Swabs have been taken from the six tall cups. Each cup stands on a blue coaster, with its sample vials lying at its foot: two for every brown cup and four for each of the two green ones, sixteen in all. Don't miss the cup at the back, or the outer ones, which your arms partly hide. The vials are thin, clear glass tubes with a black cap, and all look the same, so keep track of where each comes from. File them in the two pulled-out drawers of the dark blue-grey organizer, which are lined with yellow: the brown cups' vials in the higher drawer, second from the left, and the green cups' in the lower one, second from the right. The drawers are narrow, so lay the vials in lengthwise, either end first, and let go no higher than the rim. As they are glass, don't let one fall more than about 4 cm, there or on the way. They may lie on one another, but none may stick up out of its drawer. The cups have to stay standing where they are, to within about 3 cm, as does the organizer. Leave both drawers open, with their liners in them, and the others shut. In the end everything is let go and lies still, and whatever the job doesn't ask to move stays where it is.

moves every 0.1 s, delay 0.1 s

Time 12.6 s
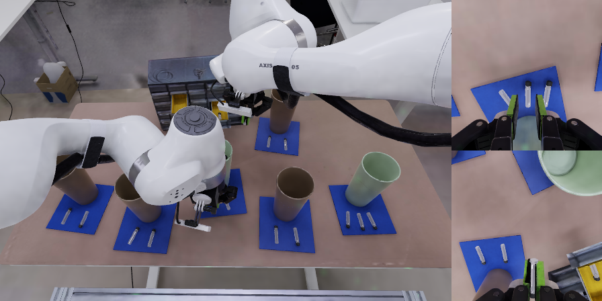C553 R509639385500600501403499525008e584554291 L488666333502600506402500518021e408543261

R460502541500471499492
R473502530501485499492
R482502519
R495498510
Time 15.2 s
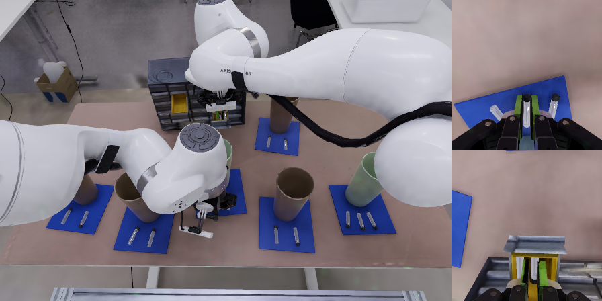C553 R493651400500600501400501491012e572573310 L488677334501600507402500517007e412544265

R500479500 L494477498
R500475499 L490470496
R507478492 L481464497500499500492
R515483486 L476463499
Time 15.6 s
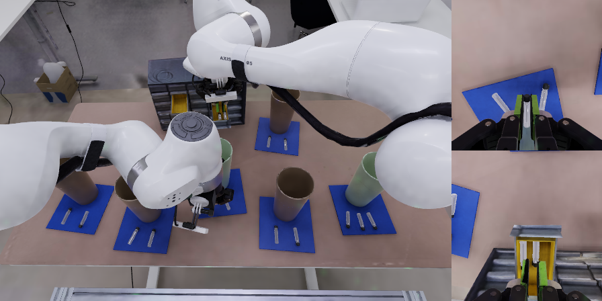C553 R493643400501600502400501491012e573571308 L486667334502600507401500517007e407543260

R532491473500501501511 L471463505500497500492
R543494465500502502511 L472464510499496500492
R551498457500505501508 L475467519500496501492
R550499456499507501500 L478468525500496500492
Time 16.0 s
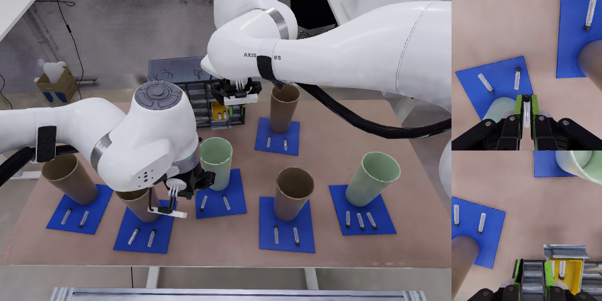C553 R508638389501600501400501494024e583558296 L474652337501600508401500512007e398543251

R549500456499508501500 L484471532500495500492
R550501457499508502500 L487474536500495500492
R551501457499509502500 L496479541500495501492
R551501457499509501500 L502484543500495501492
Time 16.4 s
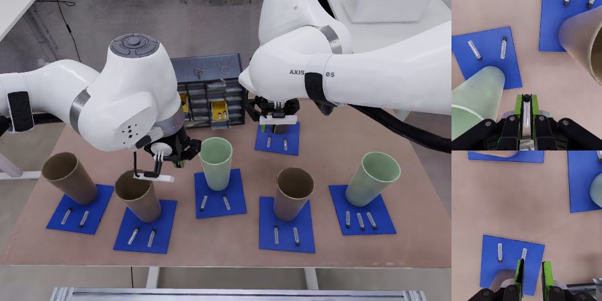C553 R529637372500600499400500506023e593546273 L468640351501600509400501504007e397543253

R550502457500509501500 L510488544500495501492
R549504457500509501500 L514490544501494500492
R547509454499509501500 L521494542501495500492
R544511453499509501500 L524497541500496501492
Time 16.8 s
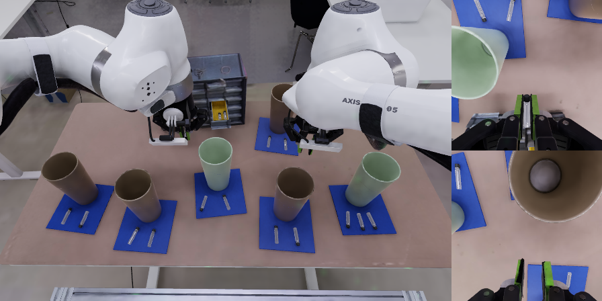C553 R551638354500600498402500521023e598543248 L472636369500600510400501496007e406544265

R540518451499508501500 L527501540500496501492
R538523450500507500500 L528502540500496501492
R535534455500506500500 L528505537
R534540462500505501500e516515464 L527505536
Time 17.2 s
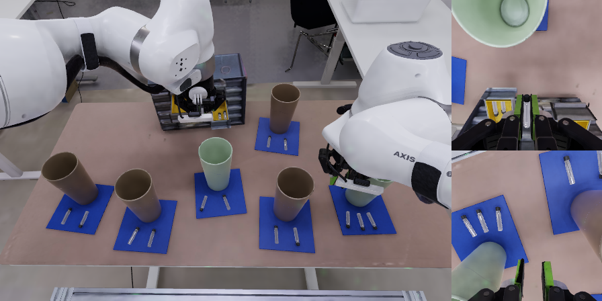C553 R568646333500600496405501532023e602547226 L483637386499599510400500491007e416549281

R529547473e514508483 L523507531
R524548482 L518507526
R513538492 L511507516
R506528497 L507507511
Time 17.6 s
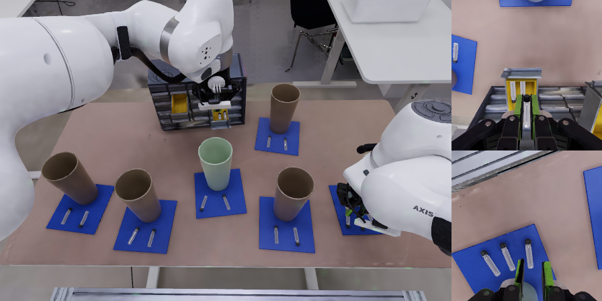C553 R579664322499600496406500535023e607550219 L492640398499600510400500490008e424557292

R501512501 L502504504
R500504501 L501500502
hold
hold
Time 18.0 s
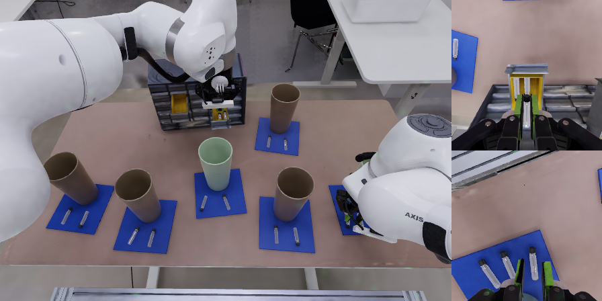C553 R580669322499600496406500535023e606548222 L493642400499600510400500490008e426559295

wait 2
R501510500500498500500 L500506499
R501520501 L500514499
R500523502 L501521500
R499518502 L502523502
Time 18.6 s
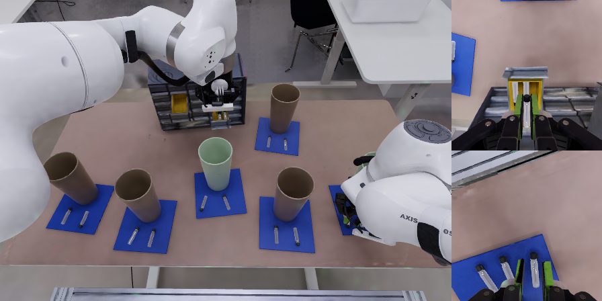C553 R580674322499600496406500534023e605547224 L493645399498600509400499490008e426559295

R499509501 L501517502
R500507500 L501510501
R500504500501499500477e506498505 L500504501501499499514
R499502500501499500477e507499504 L500502501501499499505
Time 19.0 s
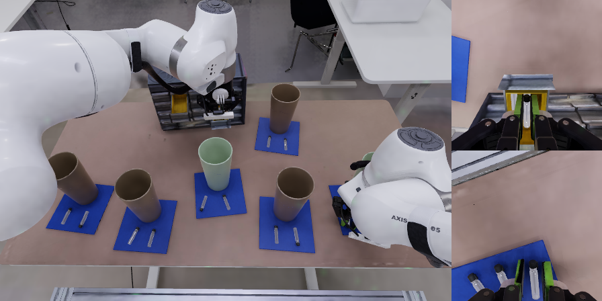C553 R580678322499600496406500533020e605546229 L493651399499600510401500490008e426560296

R500502500500500500480 L500501500500500500505
R500502500500500500491 L500498500
R499490501500500500492 L500492500
R498479502500500500492 L500488501
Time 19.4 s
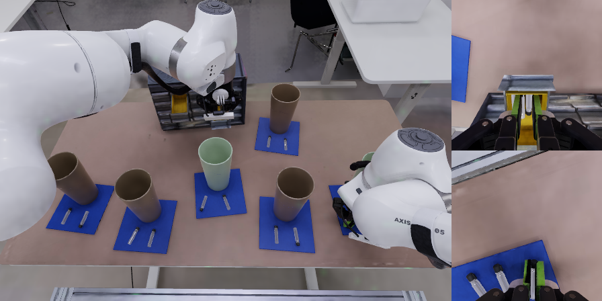C553 R580678322499600497406500533008e607546228 L493651399499600510401500490012e426560296

R490458506500500500492 L500480500
R483447510 L500475500
R473445521499497499492 L498475490
R468449530499494499492e501491524 L496478479
